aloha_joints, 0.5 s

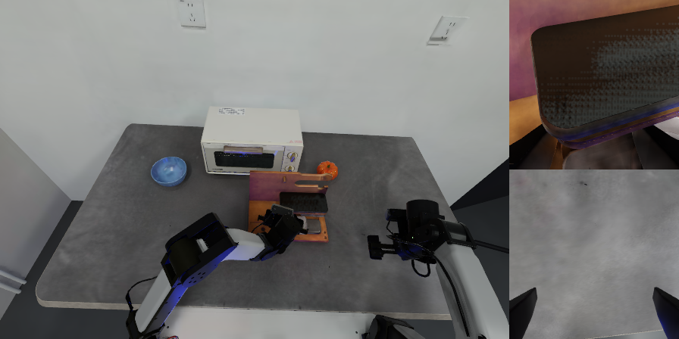R joints -11 61 55 -68 3 -7, 202 -351 138, 23 -10 -97, -8 -99 9, 87. L joints -56 125 66 26 -33 -19, 381 -82 31, 84 -27 -46, -31 -95 0, 53. Camera -70 46 812, 64 -1 -77, 2 -100 3
[-0.972, 2.185, 1.161, 0.460, -0.579, -0.331, 0.61, -0.199, 1.069, 0.964, -1.184, 0.054, -0.121, 0.99]

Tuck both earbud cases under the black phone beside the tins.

[-1.091, 1.983, 0.934, 0.443, -0.678, -0.410, 0.62, -0.199, 1.069, 0.964, -1.184, 0.054, -0.121, 1.00]
